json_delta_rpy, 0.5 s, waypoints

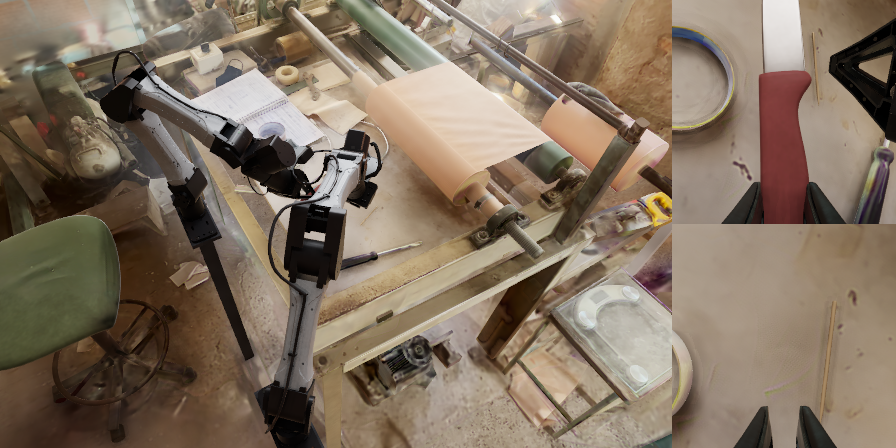R 386 94 80, 32 30 -90, 54 -84 -9, 14. L 268 137 121, 67 -14 -73, 33 -83 45, 21. Camera -39 -581 937, 30 56 -77, 88 -48 -1

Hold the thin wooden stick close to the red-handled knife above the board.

{"right": {"position": {"x": 7.6, "y": -15.7, "z": -30.6}, "rotation": {"roll": -7.3, "pitch": 4.4, "yaw": -5.8}, "grip": 0.26}, "left": {"position": {"x": -7.3, "y": 7.4, "z": -11.1}, "rotation": {"roll": 1.4, "pitch": 1.3, "yaw": -0.9}, "grip": 0.00}}
